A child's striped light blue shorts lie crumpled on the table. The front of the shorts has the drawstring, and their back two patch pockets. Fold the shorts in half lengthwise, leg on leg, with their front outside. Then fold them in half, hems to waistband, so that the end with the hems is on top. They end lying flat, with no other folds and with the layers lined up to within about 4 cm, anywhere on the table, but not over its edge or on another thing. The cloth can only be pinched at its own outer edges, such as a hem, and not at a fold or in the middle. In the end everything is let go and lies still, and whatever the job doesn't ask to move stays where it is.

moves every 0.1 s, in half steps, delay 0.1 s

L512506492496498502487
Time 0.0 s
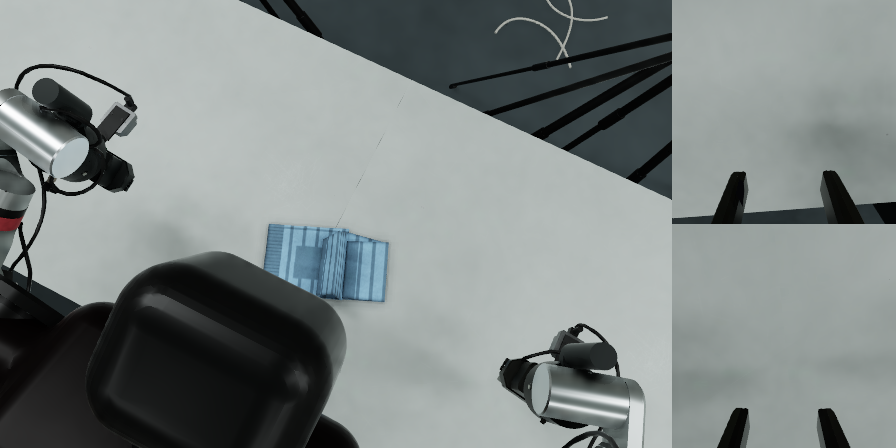C578 R580757232509599513584499446050e564684171 L404741324516595525586499448049e372697265

L526510485493494504487
L549520473489492505492e495482534
L566526463486490507500
L584534449482488509500
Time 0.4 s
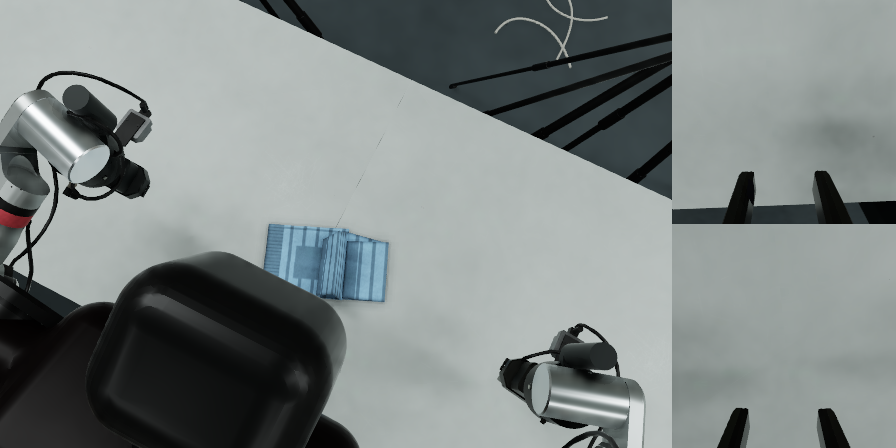C578 R580757232509599513584499446050e564684171 L412744320512597520589498454037e372696269

L598538445482486509500e535494570
L603542442484486508500
L602542445486486507500
L609542441487484506500e580524539
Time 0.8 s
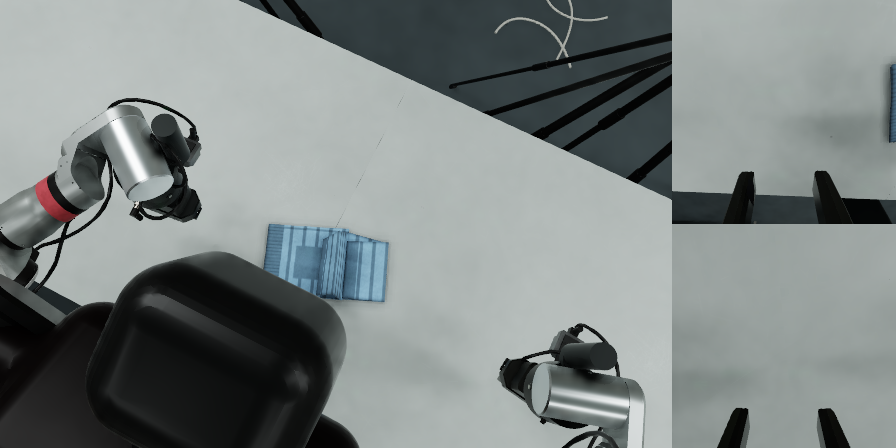C578 R580757232509599513584499446050e564684171 L431753308505600508594499466037e381696279

L607540442489484505500e583524528
L607540442492484502500
L606540443494484501500
L594536447496486500500e575518503
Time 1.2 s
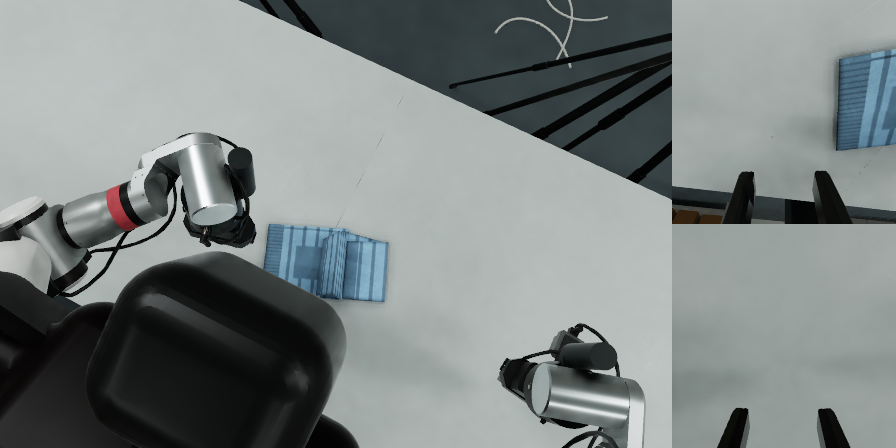C578 R580757232509599513584499446050e564684171 L452761296500600502598500479037e397702283

L584532454498488501500e563506509
L558522469500492500500
L543514479500494500500
L520508490
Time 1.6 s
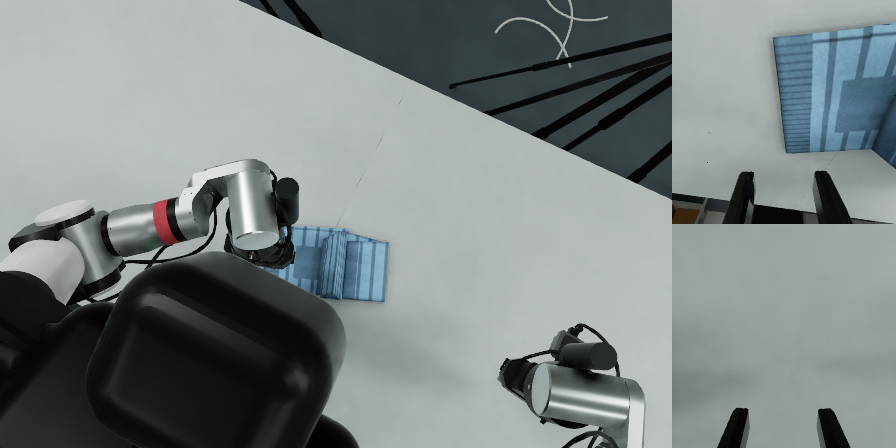C578 R580757232509599513584499446050e564684171 L466767288500600500599500487037e408705283

L509502496e504492513
Le496490515
L498500505
hold
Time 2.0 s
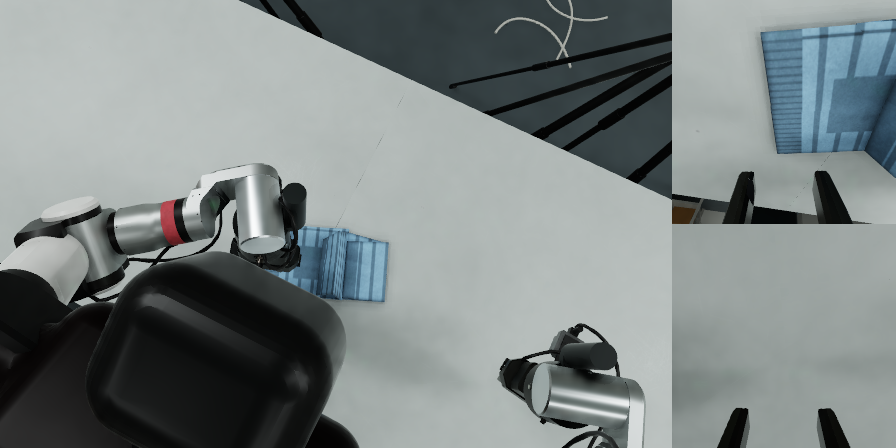C578 R580757232509599513584499446050e564684171 L468768287500600500599500488037e410704284

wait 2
L493518504
L489534505500496500500
L483552506500494500495
L484562504500494500495e490498503
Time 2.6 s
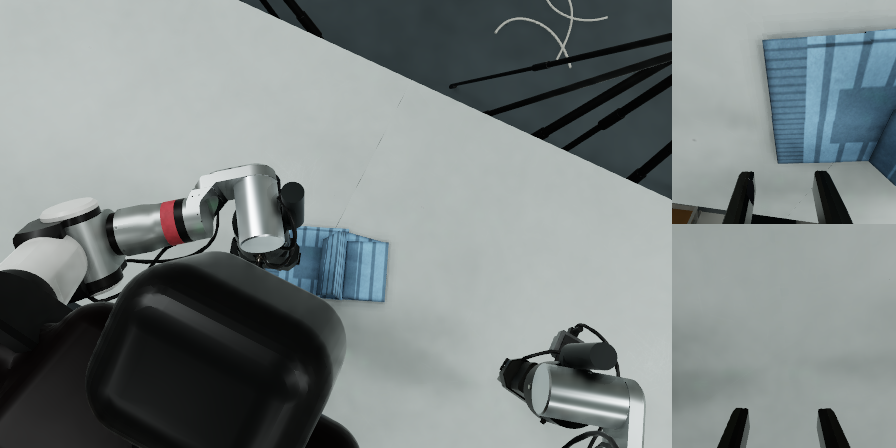C578 R580757232509599513584499446050e564684171 L468772288501600500599499490037e409704284

L487554500e498496505
L492540502
L501518502500500500468
L502506499500500500468
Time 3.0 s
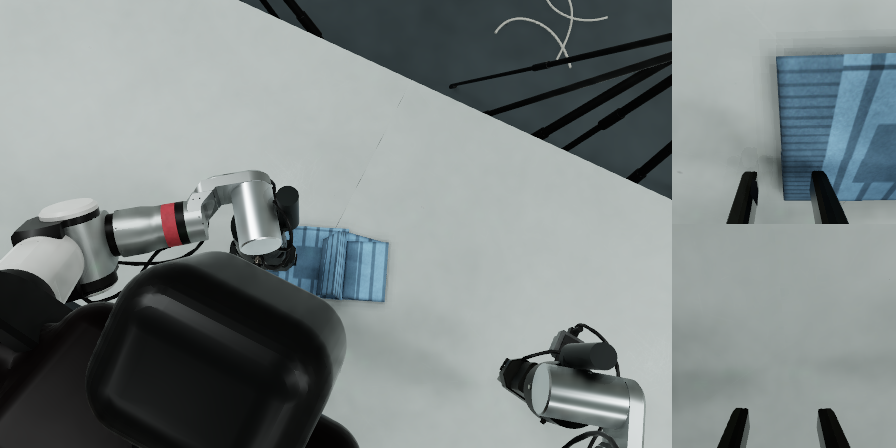C578 R580757232509599513584499446050e564684171 L466782289500600500600500492026e408704284

L502500499500500500481
L502500499500500500490
L502500499500500500490
L502500499500500500490
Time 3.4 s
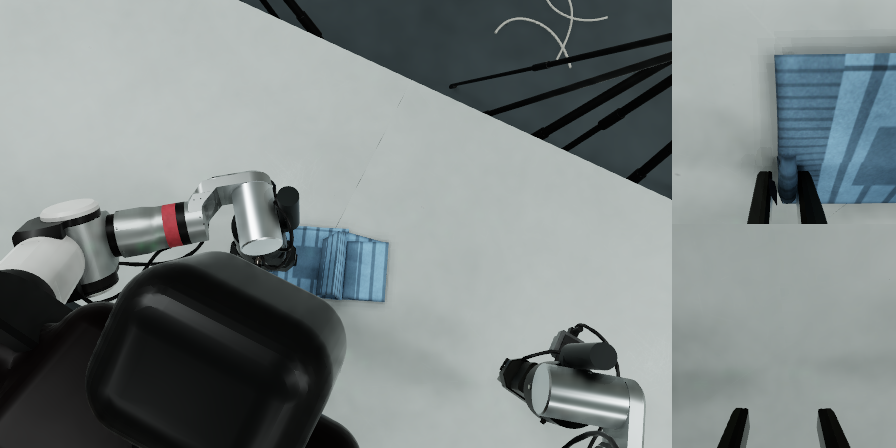C578 R580757232509599513584499446050e564684171 L466782289500600500600500493012e409704284

L506486499
L513472498
L526452498
L531438500
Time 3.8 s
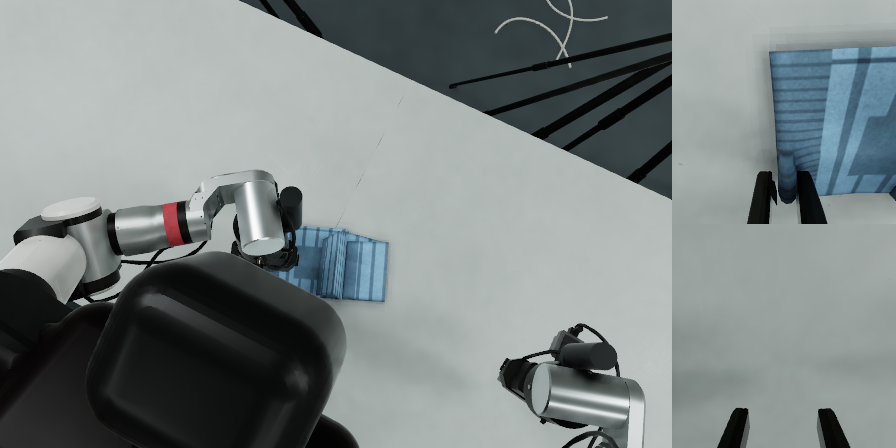C578 R580757232509599513584499446050e564684171 L467778288499600500600501492012e409704285

L530444501e517482530
L522458500e512480532
L508480503
L503492501
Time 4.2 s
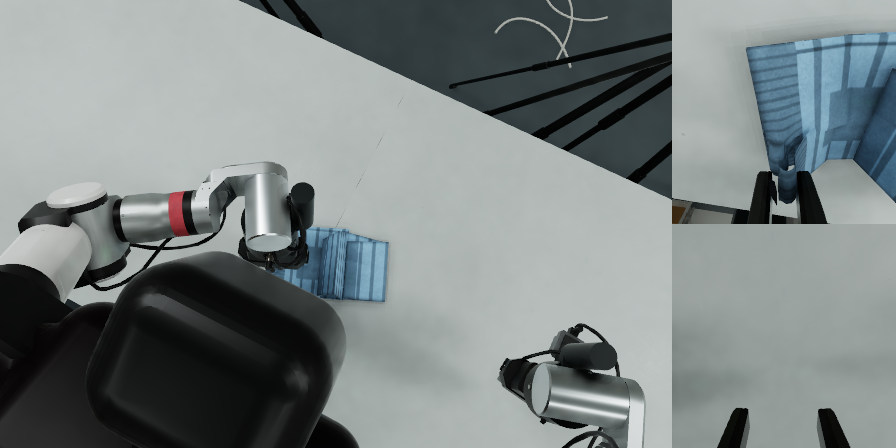C578 R580757232509599513584499446050e564684171 L472769288501600500600499493012e412701289

L497500499
L498500501
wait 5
R492490506500504500500 L501490502501498502490
R484480512500508500500 L501482502501494502490
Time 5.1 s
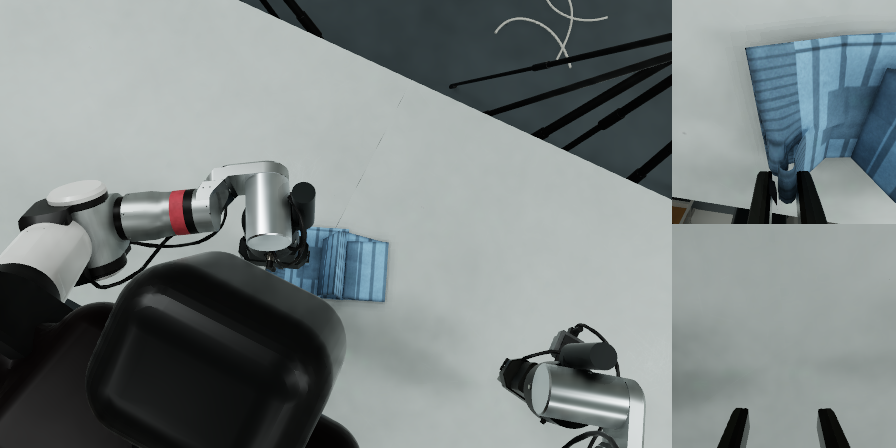C578 R580757232509599512584499446050e564684171 L472768288500600500600500493012e412701290

R472466525501512502500 L505468502502490499490
R466458530501516502500 L504462504504488498490e494478528
R455444540501520502500e528480524 L505452506506486499490e494470537
R449436545501524502500e536472531 L505444511507484501490
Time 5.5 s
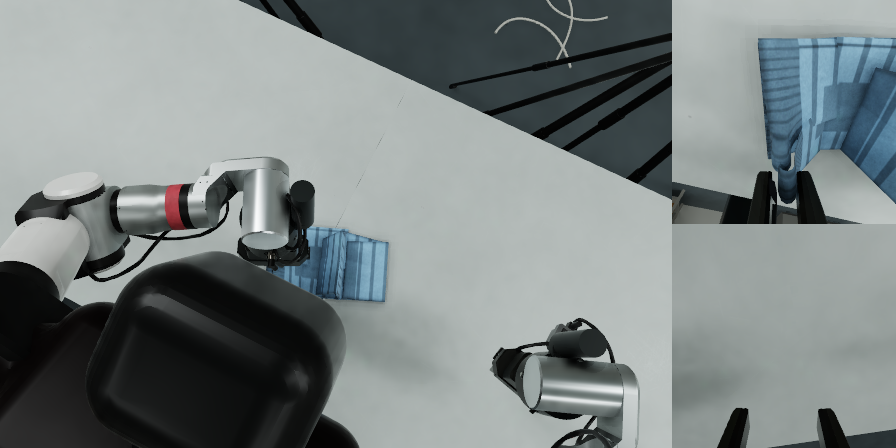C578 R574750236509599511577500436050e565685174 L473762288500600502600500501012e412699292

R445426547500524500500 L508434507507482501490
R438422551500528500500 L509428509507478501490
R435418557503528501500e528484571 L512426510508478498490e507464537
R433418558504528503500e538460577 L513426507508478498490e508456543
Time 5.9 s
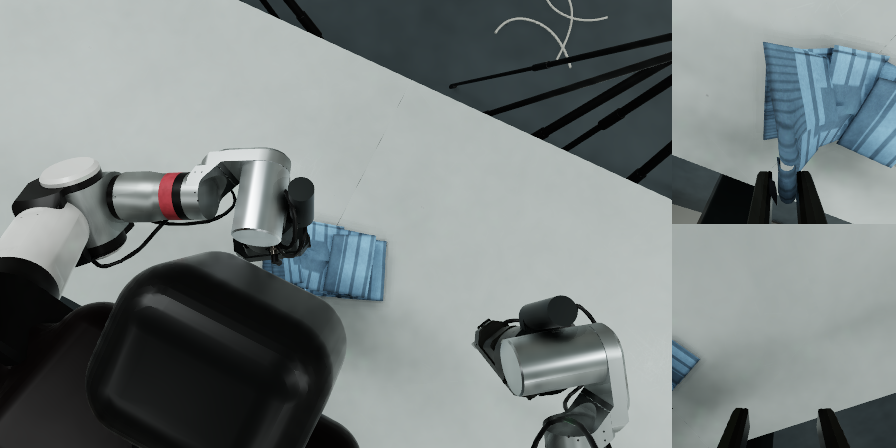C578 R562735246510599508561500421050e570682184 L474748289497600506599502516012e413695297

R438416555500528500500 L509426513506480499490
R438418555500528500500 L512428510504478498490
R436416556502528499500e528430593 L512426512502476495490
R437416554500528500500e520424595 L515426513499476494490e503446538
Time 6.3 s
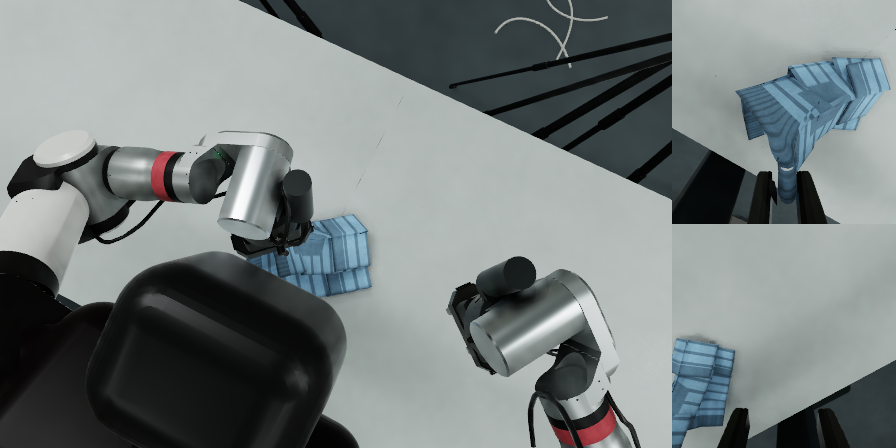C578 R548719257510599505541501409050e577673201 L475734291497600508595501533012e415687304

R438416555502528499500 L514426515496476493490e501448533
R437416558503528501500 L515424517496476491490
R435416557501528502500e486430594 L517426516492474488490
R435416557501530502500e478422591 L519426515489472487490
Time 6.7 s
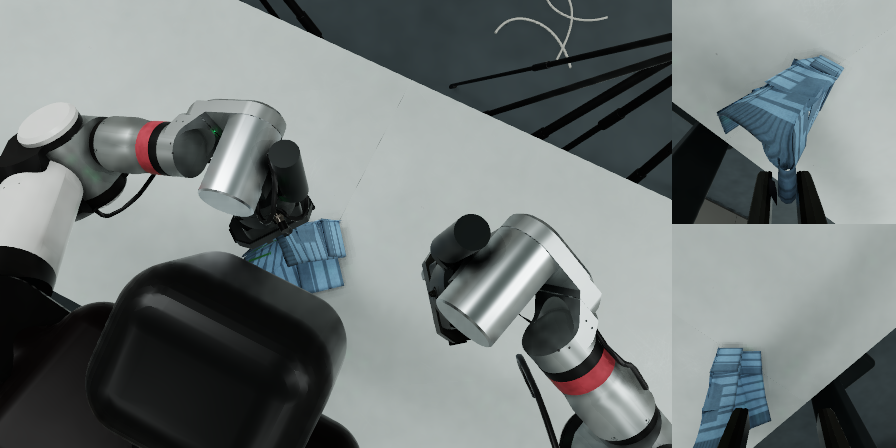C578 R535703267510599503519501402050e577660220 L478719293500600504587498549012e415678309

R434416555503530501500 L519426515487472487490e483448524
R433418554503528501500 L521426516486472485490e476440528
R433418554500528500500e452424575 L517426521488472486490
R434416555500530500500e448418566 L520426517486472485490
